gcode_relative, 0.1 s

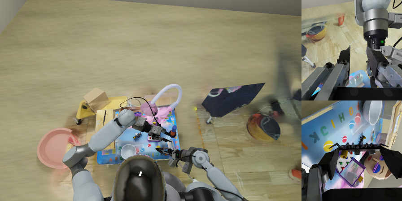R 285 -93 115, 35 71 -61, 16 59 79, 69. L 313 -158 274, -35 -84 -40, -90 42 -9, 27. Camera 42 -32 1288, 47 -2 -88, -7 -100 -1

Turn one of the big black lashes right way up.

T1 G91 G1 X1.2 Y4.2 Z-2.5 A-2.0 B-2.9 C1.6 S49.7
T2 G91 G1 X0.0 Y0.0 Z0.0 A0.0 B0.0 C0.0 S27.8
